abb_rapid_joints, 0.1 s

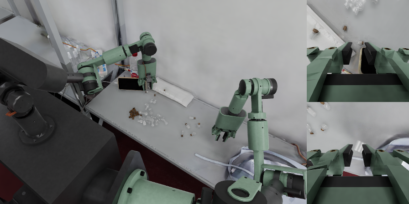R joints 144 -69 -103 -85 44 128 13, 465 -307 95, -1 0 -100, 41 -91 0, 21. L joints 26 102 -69 -49 -22 105 89, 577 174 42, 1 1 -100, -75 66 -1, 28. Camera -109 -328 953, 52 35 -78, 56 -83 0
T_ROB_R: MoveAbsJ [143.9,-69.5,-102.9,-85.2,44.2,128.4,12.8], vmax, fine, tool0;
T_ROB_R: g_MoveTo 21.1;
T_ROB_L: MoveAbsJ [25.7,102.1,-69.1,-49.2,-22.4,105.0,89.0], vmax, fine, tool0;
T_ROB_L: g_MoveTo 27.8;

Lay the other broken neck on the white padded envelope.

T_ROB_R: g_MoveTo 22.6;
T_ROB_L: MoveAbsJ [25.9,102.5,-69.5,-49.1,-22.4,105.6,89.1], vmax, fine, tool0;
T_ROB_L: g_MoveTo 27.3;
